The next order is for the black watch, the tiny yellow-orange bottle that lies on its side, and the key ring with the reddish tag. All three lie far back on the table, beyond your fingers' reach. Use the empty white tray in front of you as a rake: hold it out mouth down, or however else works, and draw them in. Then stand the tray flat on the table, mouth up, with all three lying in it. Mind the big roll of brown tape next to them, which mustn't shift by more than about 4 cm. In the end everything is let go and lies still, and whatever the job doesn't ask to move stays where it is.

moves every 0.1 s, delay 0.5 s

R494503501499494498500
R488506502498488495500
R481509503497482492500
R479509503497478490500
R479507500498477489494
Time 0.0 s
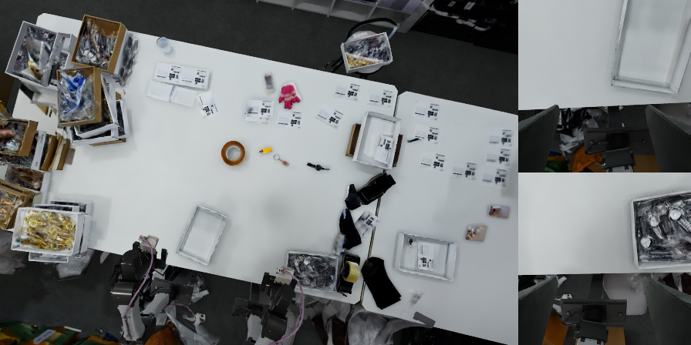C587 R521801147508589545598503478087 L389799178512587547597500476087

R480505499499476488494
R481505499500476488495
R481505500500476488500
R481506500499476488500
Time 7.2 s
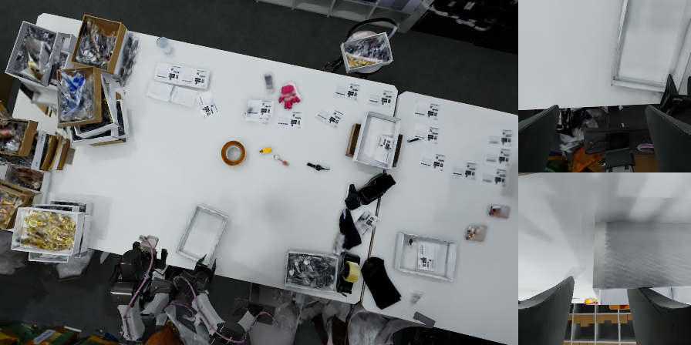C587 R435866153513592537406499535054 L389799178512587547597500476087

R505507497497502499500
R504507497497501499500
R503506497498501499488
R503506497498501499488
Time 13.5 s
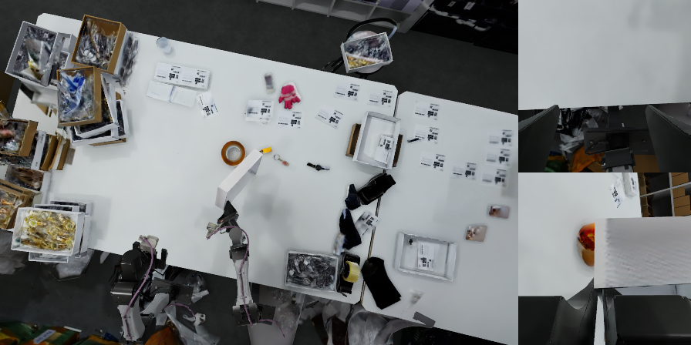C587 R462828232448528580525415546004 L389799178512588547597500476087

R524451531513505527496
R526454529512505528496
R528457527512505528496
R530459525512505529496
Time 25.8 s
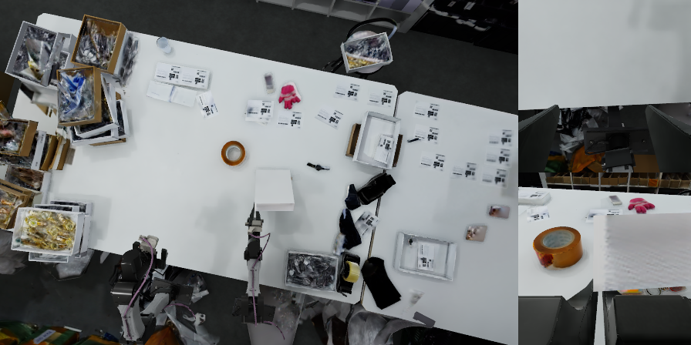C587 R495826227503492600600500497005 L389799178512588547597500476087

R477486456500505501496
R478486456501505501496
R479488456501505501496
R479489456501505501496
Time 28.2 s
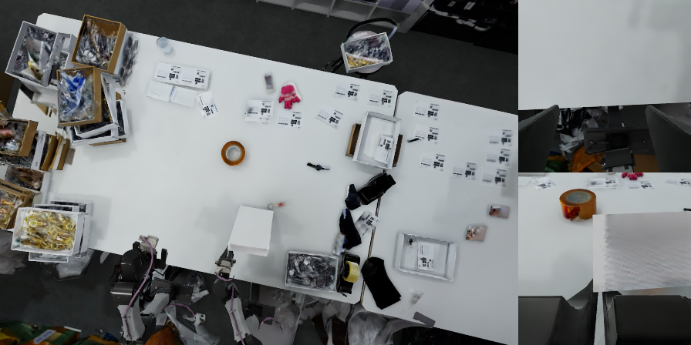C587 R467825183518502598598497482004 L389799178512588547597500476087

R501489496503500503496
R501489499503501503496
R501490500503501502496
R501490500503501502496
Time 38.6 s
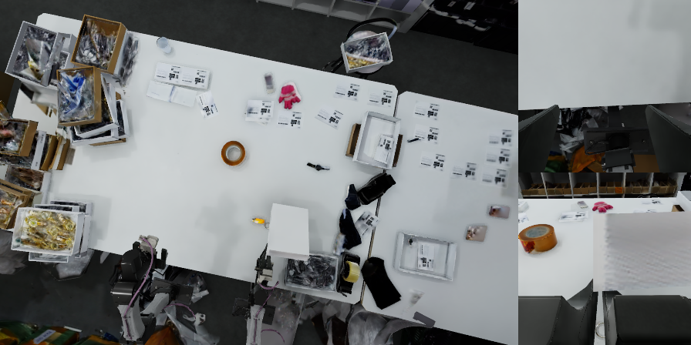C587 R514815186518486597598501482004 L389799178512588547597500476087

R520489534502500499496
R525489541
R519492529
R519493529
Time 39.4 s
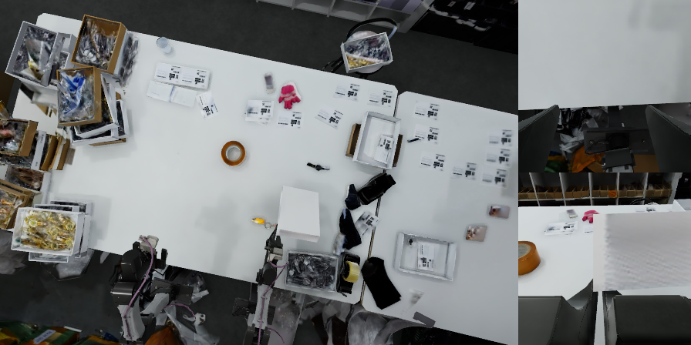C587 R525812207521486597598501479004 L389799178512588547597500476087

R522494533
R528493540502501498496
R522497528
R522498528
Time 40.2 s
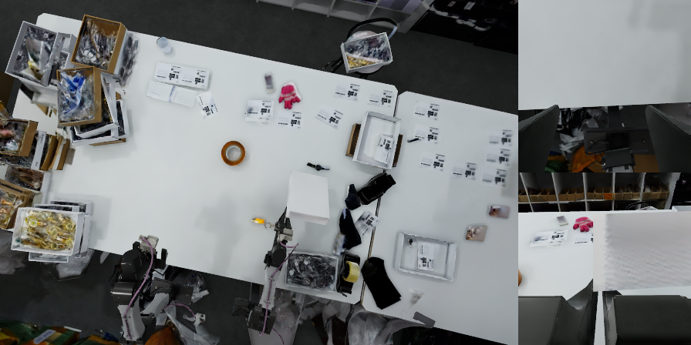C587 R536812227523486596597500477004 L389799178512588547597500476087

R524502531503499498496
R528505537503499498496
R523507525
R521511520
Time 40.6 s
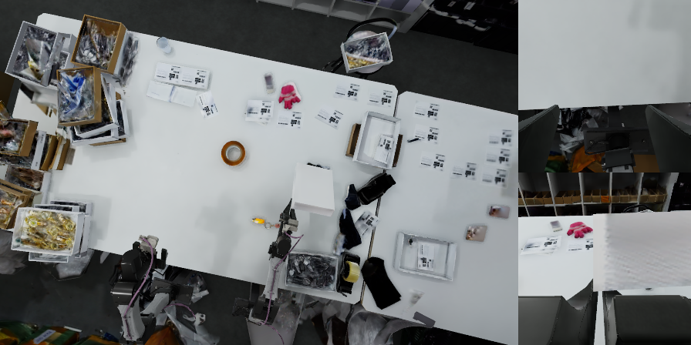C587 R542813236524485596597500476004 L389799178512588547597500476087

R519509519501500499496
R519509520
R519512518
R517510513
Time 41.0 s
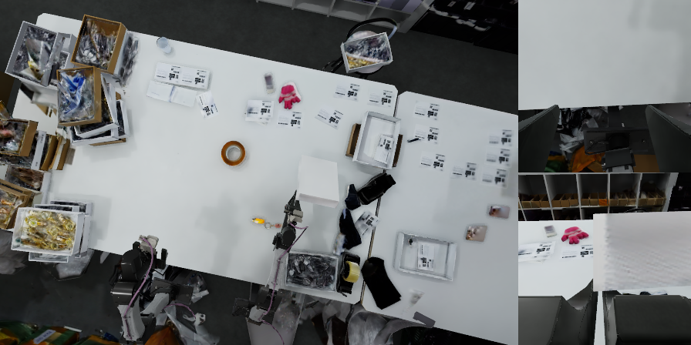C587 R548815246524484596597500476004 L389799178512588547597500476087

R515509510500500499496
R514507508
R513505507500499499496
R513507507
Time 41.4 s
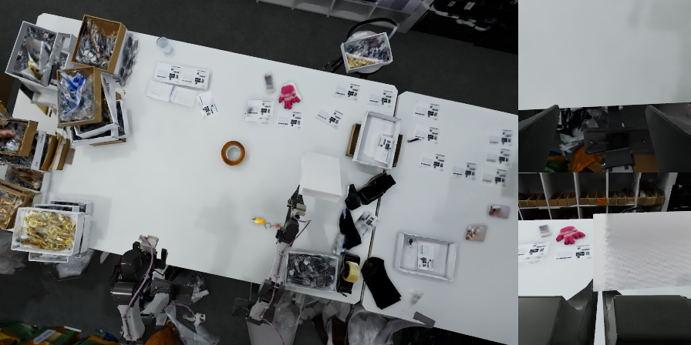C587 R551818252524484596597500476004 L389799178512588547597500476087

R513508506
R513508506500500500496
R512508506
R511505504
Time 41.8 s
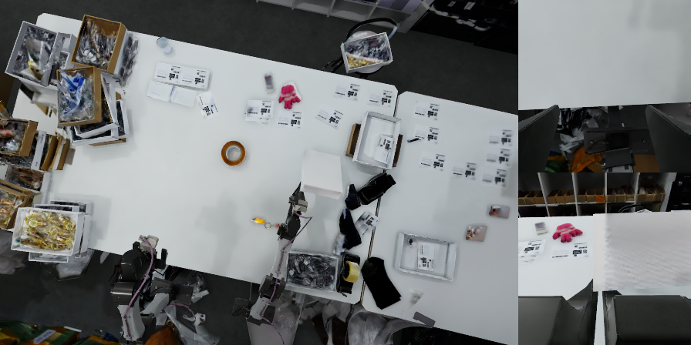C587 R553821255524485596597500475004 L389799178512588547597500476087

R510502503
R510501502
R510501502
R510502501
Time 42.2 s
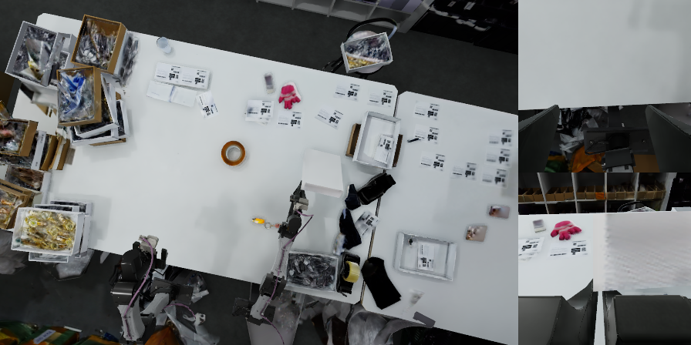C587 R554823256525487596597500475004 L389799178512588547597500476087

R510503501
R508503501
R505502501
hold
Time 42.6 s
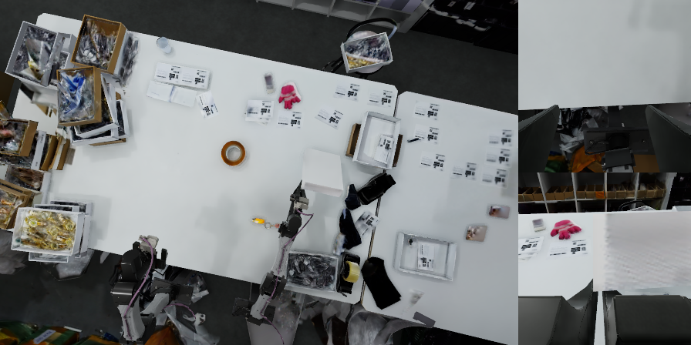C587 R554823256525486596597500475004 L389799178512588547597500476087

R498498501
R498498500
hold
hold
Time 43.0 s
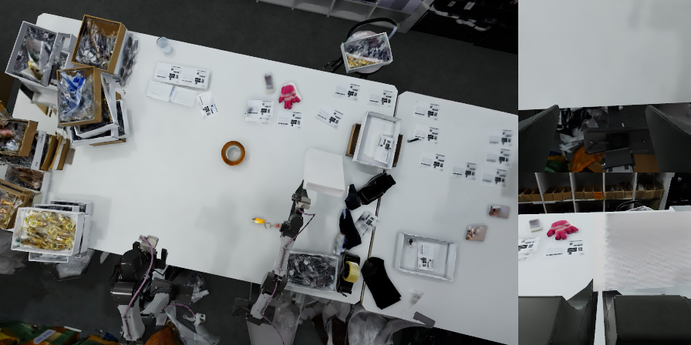C587 R557824257525486596597500474004 L389799178512588547597500476087

hold
R499504501
R498508503499500500496
R498513504
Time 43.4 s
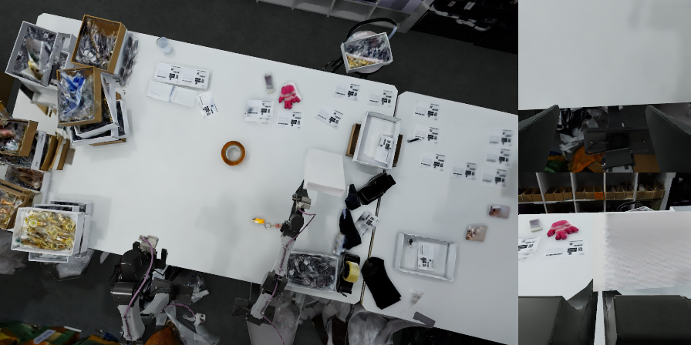C587 R557824257524486596597500475004 L389799178512588547597500476087

R498516504498500501496
R498512498497500501496
R497504492497500501496
R494500484496500502496
R491495478495500502496
R489487470494500502496
R489487465494500502496
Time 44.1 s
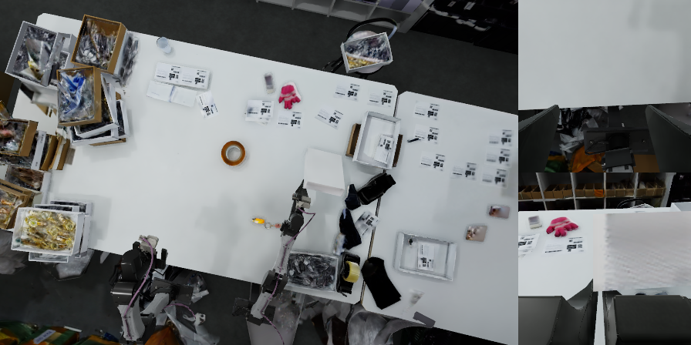C587 R557828257525488596597500475004 L389799178512588547597500476087

R488488460493500501496
R489488456493500501496
R490489454494500501496
R491490452495500501496
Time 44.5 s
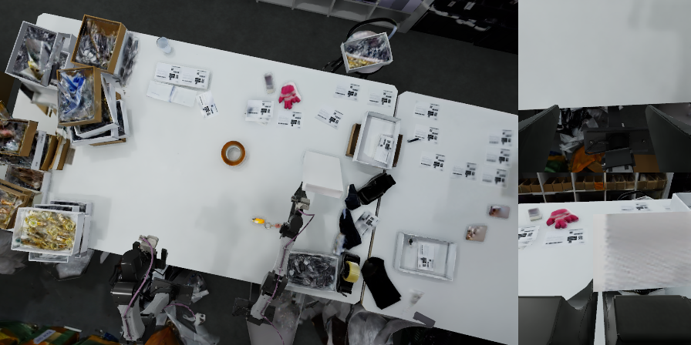C587 R555829252525492597597501475004 L389799178512588547597500476087

R491491452495500500496
R490491452496500500496
R489492452496500500496
R489492452496500499496
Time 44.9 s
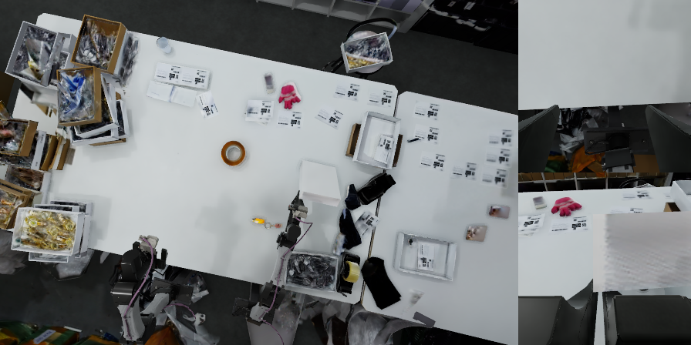C587 R550827239524499597597502476004 L389799178512588547597500476087

R489493452497500499496
R490494451497501499496
R490495451
R490495451
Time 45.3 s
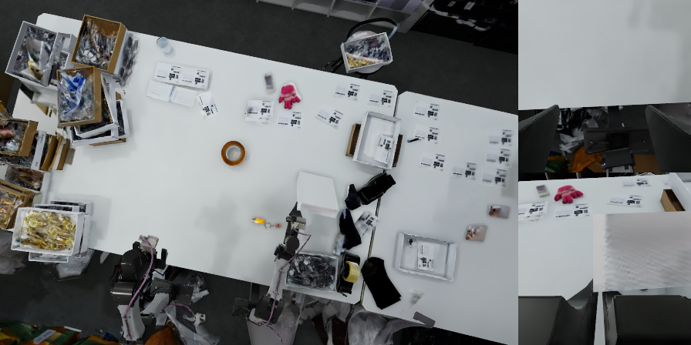C587 R548826227524503597597502476004 L389799178512588547597500476087

R490496451
R490496451
R490497452
R489498452
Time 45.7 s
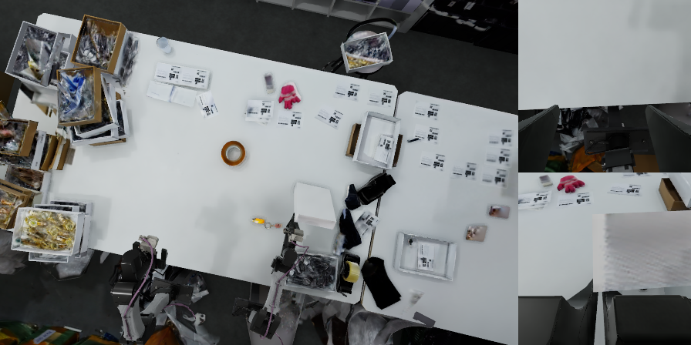C587 R544825213524507597597503476004 L389799178512588547597500476087

R489499452
R488500452
R488501453501500497496
R488503453501499497496
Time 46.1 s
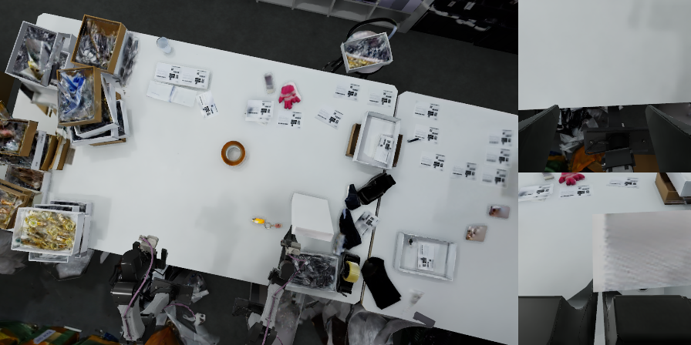C587 R541824199524507597597503476004 L389799178512588547597500476087

R488505454501499497496
R488506458501499497496
R490507468
R491507473501499498496
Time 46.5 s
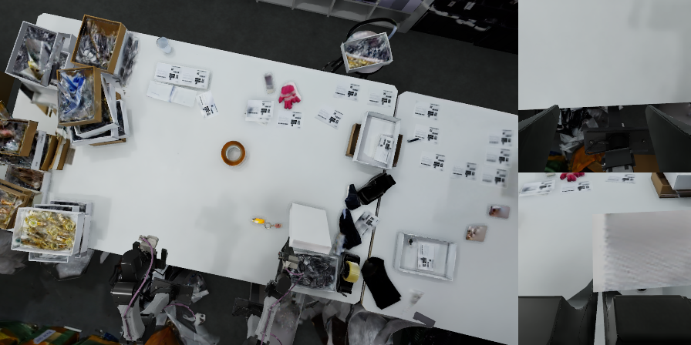C587 R538823185524506597597503475004 L389799178512588547597500476087

R492509476
R492509477
R492506480501500498496
R494507485
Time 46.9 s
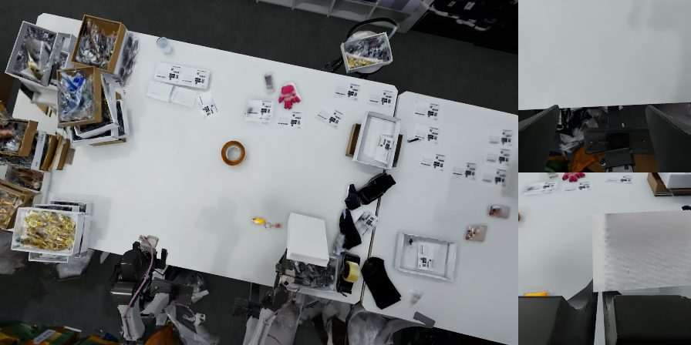C587 R535823172524502597597502476004 L389799178512588547597500476087

R495509487
R496508487
R495506485
R495507485500500499496
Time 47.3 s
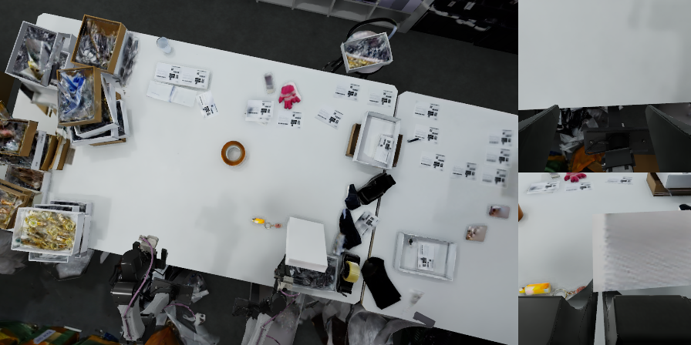C587 R534823167524500597597501476004 L389799178512588547597500476087

R495510485
R496511488
R496509491
R496509493
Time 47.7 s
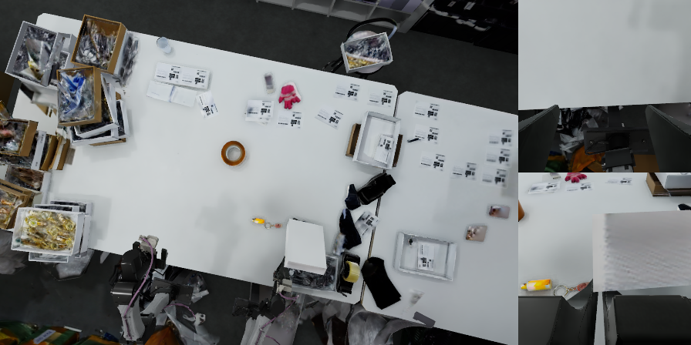C587 R533823164524499597597501476004 L389799178512588547597500476087

R497510493
R497510493
R497510493
R498508495
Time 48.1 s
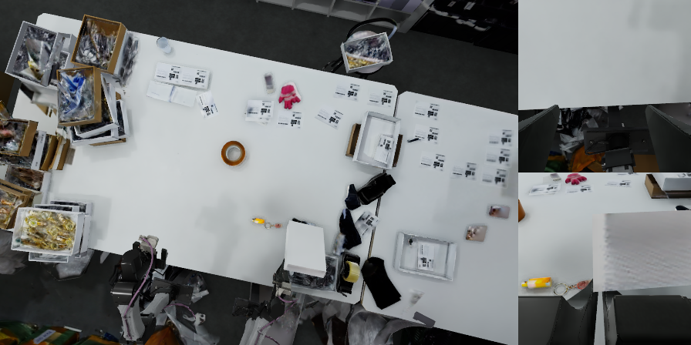C587 R533823162524498597597501476004 L389799178512588547597500476087

R499504497
R500502499
hold
hold
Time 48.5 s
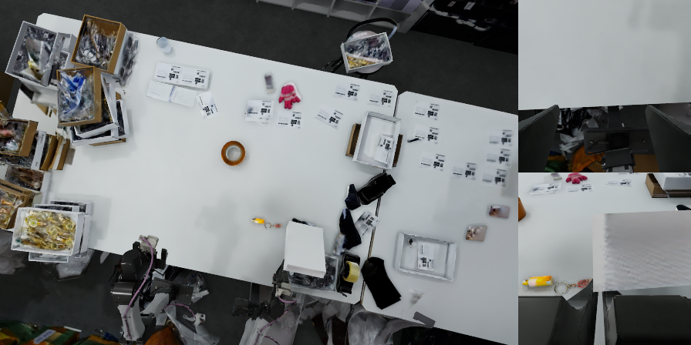C587 R532824161524499597597501476004 L389799178512588547597500476087

hold
R497485501499500497496
R494468503498499496496
R487451507495497489496
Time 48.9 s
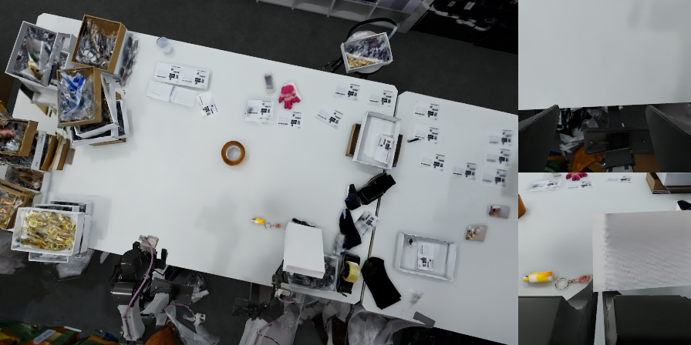C587 R532825161524500597597501476004 L389799178512588547597500476087

R480440512494495484496
R477435510493494478496
R478437507492495476496
R479448502491496477496
R480455499490496478496
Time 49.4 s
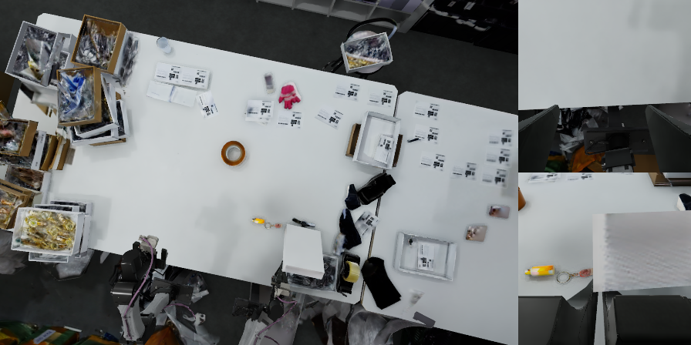C587 R529824160522509597598500478004 L389799178512588547597500476087

R482464496488496479496
R483469495487496480496
R484476495486496481496
R485482494485497482496
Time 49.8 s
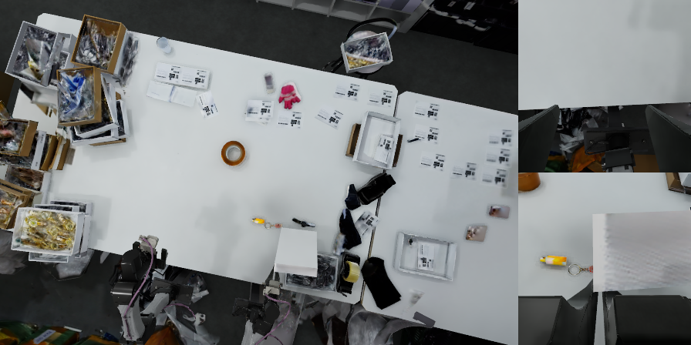C587 R518810162512521597598481492004 L389799178512588547597500476087

R486485493485497483496
R486487493486497484496
R487489493486496485496
R486490492485496486496
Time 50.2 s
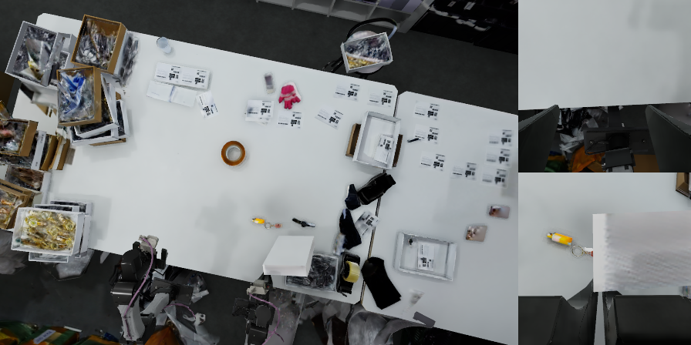C587 R509805158508539592593464507004 L389799178512588547597500476087

R486492492485496487496
R485493493486496487496
R484496494486496487496
R484498494485496487496
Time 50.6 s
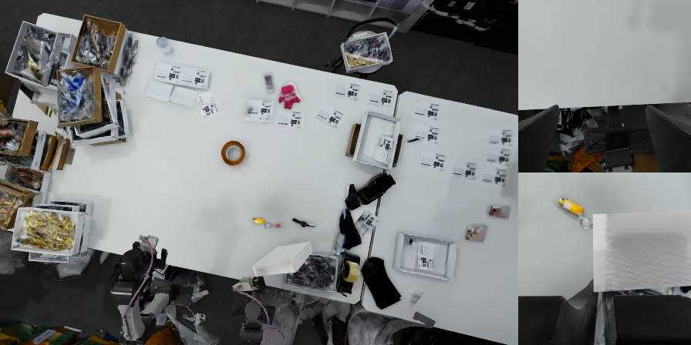C587 R502806153507558581585455525004 L389799178512588547597500476087

R483501495485496488496
R482503495486496488496
R481506496486496489496
R480509496486496489496
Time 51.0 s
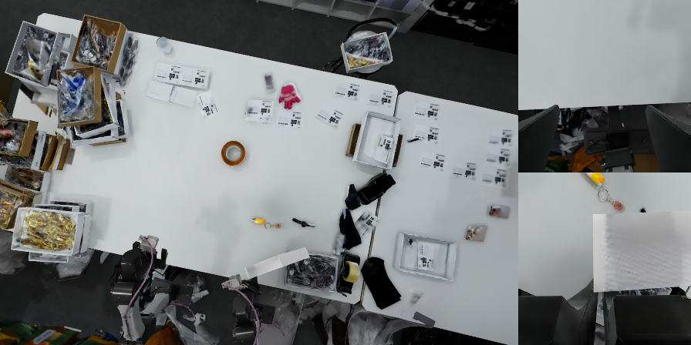C587 R495808148508575565576453545004 L389799178512588547597500476087

R479513498486496488496
R478517498486496488496
R477521499486496488496
R477524499486495488496
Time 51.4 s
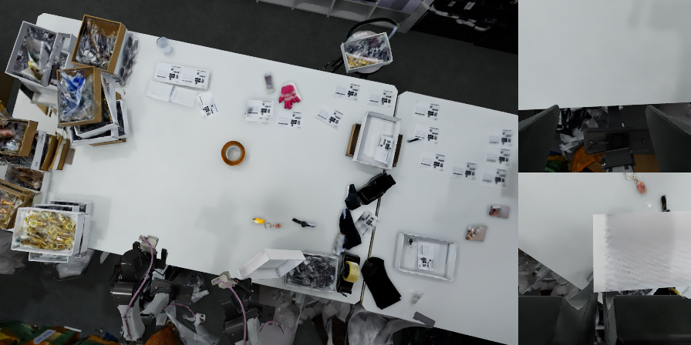C587 R487813143514588545562457566004 L389799178512588547597500476087

R477527500486495488496
R477530499486494488496
R484521500490496491496
R485524498489496492496
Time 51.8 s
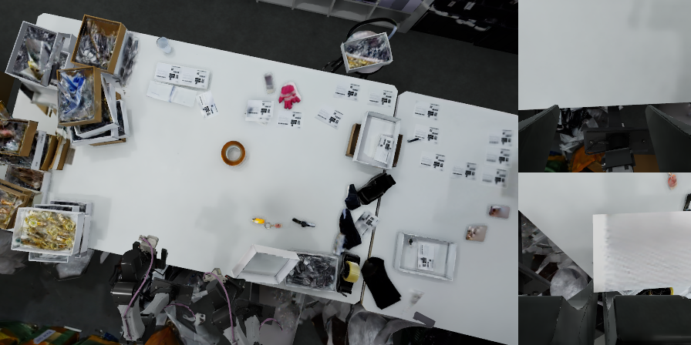C587 R481820140521594528552465578004 L389799178512588547597500476087

R484528496487495491496
R484527496488495492496
R483531495486494491496
R484534494485493491496
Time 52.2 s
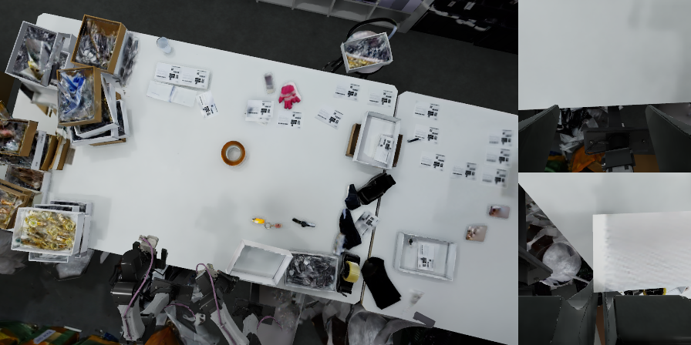C587 R474830140529595514541474587004 L389799178512588547597500476087

R485531495486493491496
R485534495486492492496
R486534496488492493496
R487533496489493493496
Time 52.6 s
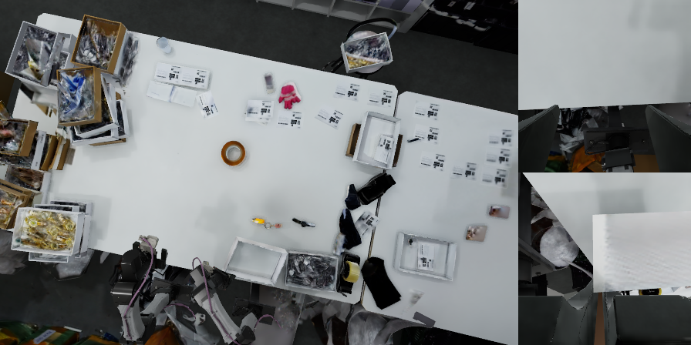C587 R469838139535594504536482592004 L389799178512588547597500476087

R491531496492495494496
R495527497495496495496
R497523497497497496496
R498521497497497496496
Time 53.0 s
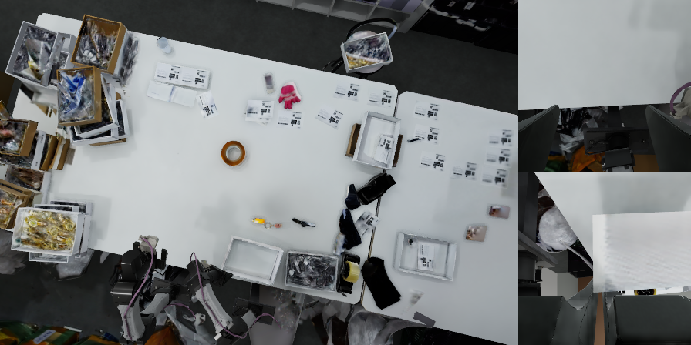C587 R465848138542591493529494596004 L389799178512588547597500476087

R498520497497498497496
R498518497497498497496
R498517497497498497496
R498518497497498498496
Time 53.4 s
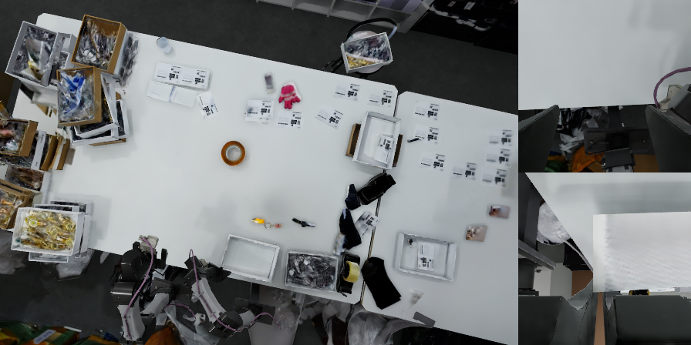C587 R463856137545589490525498597004 L389799178512588547597500476087

R498518496497499498496
R498518496497499498496
R498515496497499498496
R498512496497499498496
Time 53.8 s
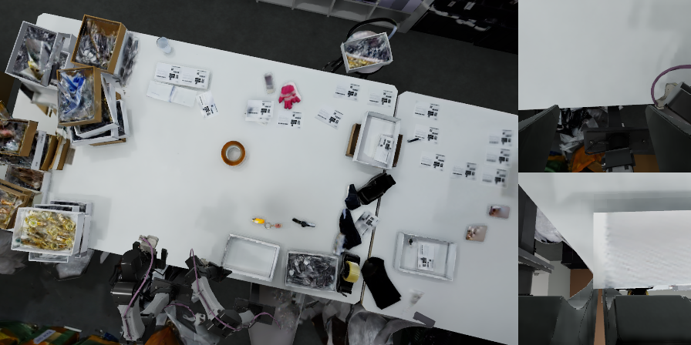C587 R463859137546588490524498597004 L389799178512588547597500476087

R498510495497499498496
R498509495497499498496
R498509495497499498496
R498509495497499498526
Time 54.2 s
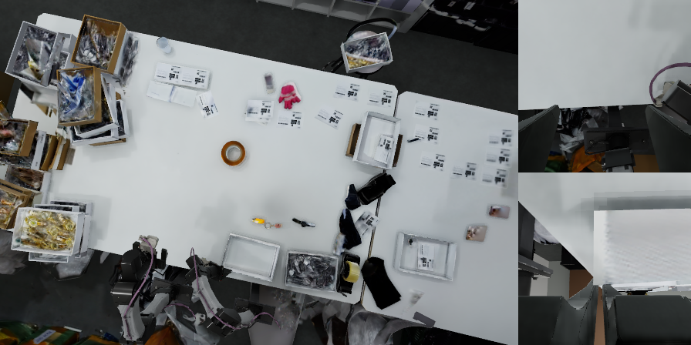C587 R463862138546588490524498597004 L389799178512588547597500476087

R498508496497499498526
R499504497498500499519
hold
hold
hold
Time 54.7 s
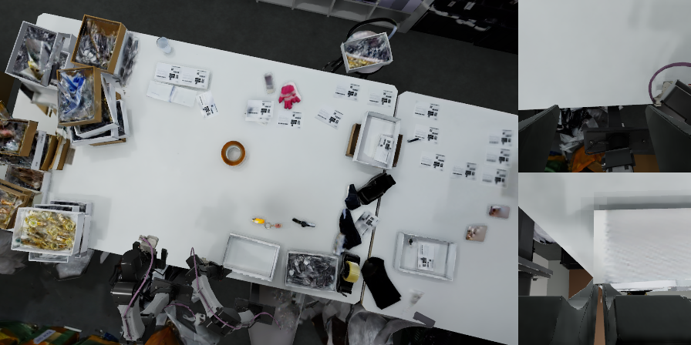C587 R462863137547588490524499597010 L389799178512588547597500476087

hold
hold
hold
hold
